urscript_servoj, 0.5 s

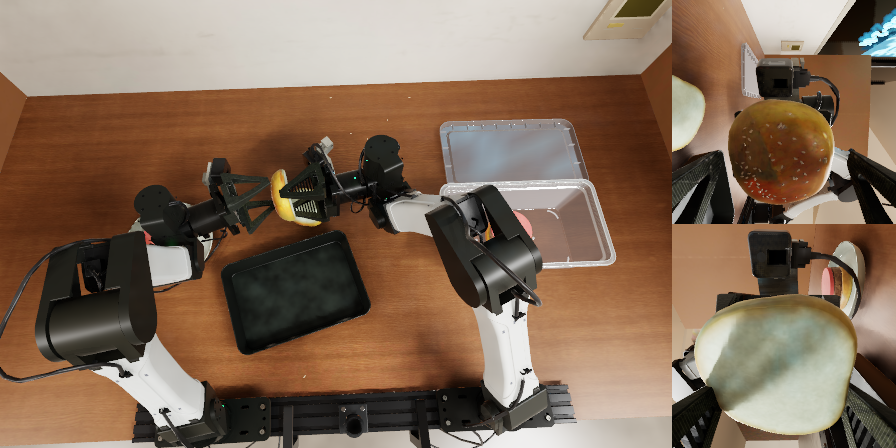R joints 25 132 73 57 -78 88, 369 101 148, -21 98 0, -1 0 -100, 78. L joints 9 115 40 69 79 -84, 384 142 149, 35 -94 0, 1 1 100, 92. Camera 67 26 789, 37 -1 -93, -5 -100 -1
servoj([0.4312, 2.3099, 1.2710, 0.9877, -1.3555, 1.5305]) # right
rq_move(40) # right
servoj([0.1517, 2.0134, 0.7046, 1.1973, 1.3704, -1.4733]) # left
rq_move(1) # left

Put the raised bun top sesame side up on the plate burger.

servoj([0.4312, 2.3068, 1.2710, 0.9877, -1.3555, 1.5305]) # right
rq_move(42) # right
servoj([0.0682, 2.0314, 0.7036, 1.2546, 1.2460, -1.5119]) # left
rq_move(0) # left
